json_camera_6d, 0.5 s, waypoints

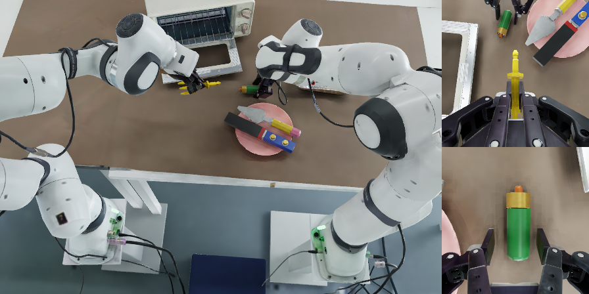R 127 -205 1279, -36 38 85, 2 -91 41, 52. L -63 -194 1098, 41 23 88, 27 89 -36, 12. Camera 1111, 2 -38 -92
{"right": {"position": [0.127, -0.205, 1.279], "rotation": [-0.933, -0.165, -0.320, 0.020, -0.912, 0.411], "gripper": 0.052}, "left": {"position": [-0.063, -0.194, 1.098], "rotation": [0.870, -0.390, -0.302, 0.274, 0.891, -0.363], "gripper": 0.012}}

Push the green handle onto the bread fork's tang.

{"right": {"position": [0.124, -0.207, 1.282], "rotation": [-0.932, -0.161, -0.324, 0.023, -0.920, 0.390], "gripper": 0.052}, "left": {"position": [-0.063, -0.194, 1.098], "rotation": [0.869, -0.391, -0.302, 0.274, 0.890, -0.363], "gripper": 0.000}}
